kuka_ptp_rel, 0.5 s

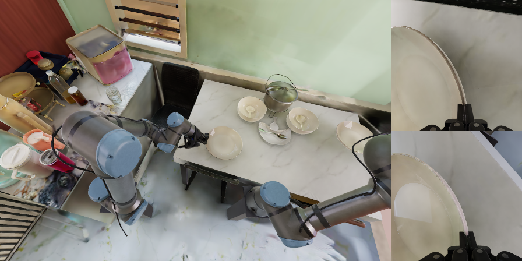R joints -158 -140 -53 -88 121 -15, 292 -1089 119, 42 32 -85, -71 -46 -53, 3. L joints -120 -105 -131 -13 64 146, 320 -81 82, 4 -53 -85, 3 85 -53, 3. Camera -174 -13 1019, 52 -1 -85, 3 -100 3

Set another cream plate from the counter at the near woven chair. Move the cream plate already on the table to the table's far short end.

R: PTP_REL {A1 0.13, A2 -2.85, A3 -3.88, A4 6.71, A5 -0.14, A6 -0.17}
R: GRIP(0.0)
L: PTP_REL {A1 0.03, A2 -3.72, A3 -0.70, A4 4.43, A5 0.05, A6 -0.09}
L: GRIP(0.0)
